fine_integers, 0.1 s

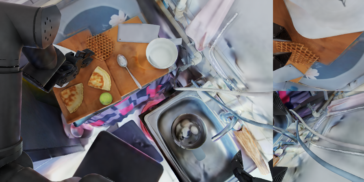R 374 -342 199, 78 21 -59, 27 -96 1, 103. L 405 381 61, 65 -1 -76, 76 0 65, 25. Camera 215 28 966, 17 10 -98, 52 -86 0
37393,-34229,19936,-26775,-3718,-13571,10300,40524,38098,6125,18118,18078,6587,2458

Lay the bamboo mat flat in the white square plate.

37393,-34229,19936,-26775,-3718,-13571,10300,40517,38191,6052,18195,18052,6616,2435
